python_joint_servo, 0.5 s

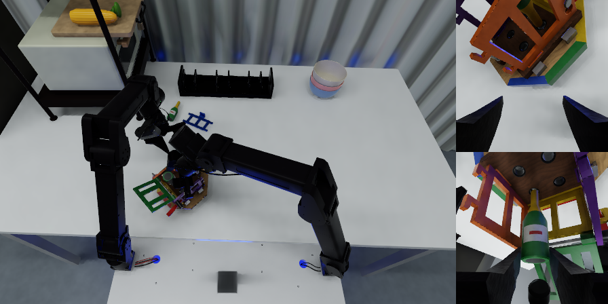R joints 62 118 104 -40 -14 137, 210 182 150, 7 63 -78, -92 -25 -29, 32. L joints -5 123 108 -91 28 -172, 345 191 103, -33 -42 -84, 9 88 -47, 69. Camera -171 4 853, 56 1 -83, 2 -100 1
right.servo_j([1.084, 2.060, 1.822, -0.690, -0.246, 2.384])
right.gripper.move(0.032)
left.servo_j([-0.090, 2.142, 1.883, -1.588, 0.487, -2.999])
left.gripper.move(0.069)

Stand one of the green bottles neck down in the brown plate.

right.servo_j([1.079, 2.066, 1.798, -0.655, -0.249, 2.379])
right.gripper.move(0.000)
left.gripper.move(0.070)
